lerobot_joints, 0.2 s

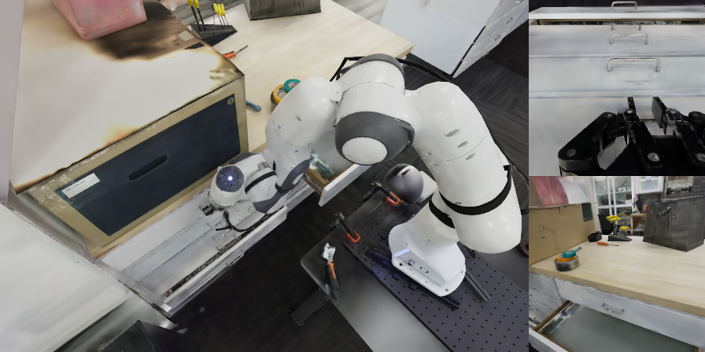R joints 34 45 -2 -111 -54 169 84, 530 365 -125, 34 1 -94, 1 100 1, 28. Camera 72 540 800, 41 -35 -84, -65 -76 0
{"j1.pos": 34.0, "j2.pos": 44.9, "j3.pos": -1.9, "j4.pos": -111.4, "j5.pos": -53.7, "j6.pos": 168.7, "j7.pos": 84.2, "grip.pos": 32}

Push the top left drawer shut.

{"j1.pos": 33.2, "j2.pos": 47.3, "j3.pos": -1.0, "j4.pos": -107.9, "j5.pos": -52.2, "j6.pos": 166.7, "j7.pos": 82.1, "grip.pos": 31}
